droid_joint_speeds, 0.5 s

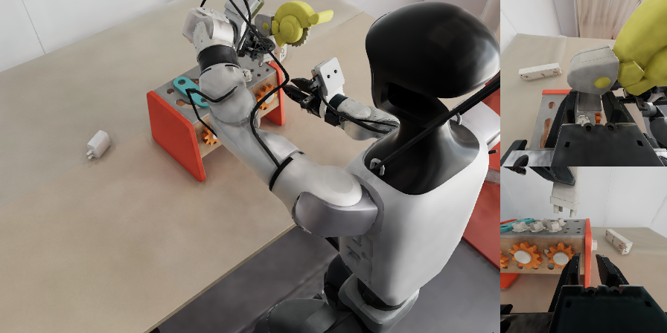R joints -21 -27 28 -35 38 31 -43, 343 -58 134, 97 21 -14, 21 -98 0, 23. L joints -103 29 -60 56 -47 30 -71, 390 -23 224, 13 -82 -56, -99 -16 1, 33. Camera -220 415 780, 52 -35 -78, -55 -83 0

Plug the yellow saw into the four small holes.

[-0.07, 0.03, 0.00, 0.13, -0.02, -0.04, 0.05, 0.72, 0.00, -0.01, -0.01, 0.02, 0.00, -0.02, -0.01, 0.78]
